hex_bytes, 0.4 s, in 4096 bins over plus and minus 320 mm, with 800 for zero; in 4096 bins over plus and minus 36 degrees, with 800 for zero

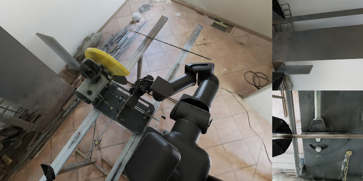R -23 901 341, -31 93 18, -81 -35 47, 8. L -475 733 -107, -65 24 72, 75 1 67, 105. Camera 1025, 0 93 36, 100 0 0

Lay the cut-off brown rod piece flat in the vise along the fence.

8017D58768857FA7FEFFF804806802800800800000
